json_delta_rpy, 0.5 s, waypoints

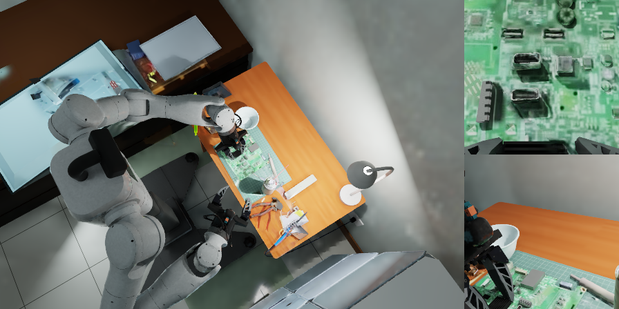R 319 -191 200, 78 54 -31, 53 -84 -14, 79. L 429 -14 17, 3 -48 -88, -100 -5 0, 36. Camera 193 -372 1393, 15 26 -95, 86 -51 0

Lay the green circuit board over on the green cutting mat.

{"right": {"position": {"x": -0.1, "y": -0.2, "z": 0.0}}, "left": {"position": {"x": -15.9, "y": -21.8, "z": 31.6}, "rotation": {"roll": -0.2, "pitch": 0.0, "yaw": 0.2}, "grip": 0.00}}
